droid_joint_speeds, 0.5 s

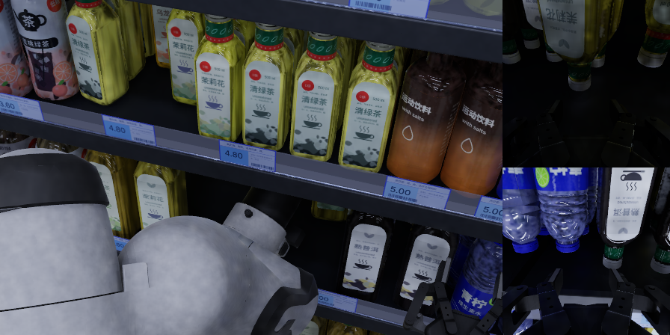R joints -102 43 39 -158 113 94 -68, 420 -418 154, 97 -6 24, 7 100 0, 56. L joints -85 63 43 -113 129 101 -65, 610 -163 171, 87 -27 41, 31 95 -4, 56. Camera -116 -291 809, 68 21 -70, 30 -95 0

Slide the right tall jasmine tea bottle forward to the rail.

[0.00, 0.00, 0.00, 0.00, 0.00, 0.00, 0.00, 0.34, 0.02, 0.03, 0.01, 0.04, 0.04, 0.00, -0.03, 0.34]
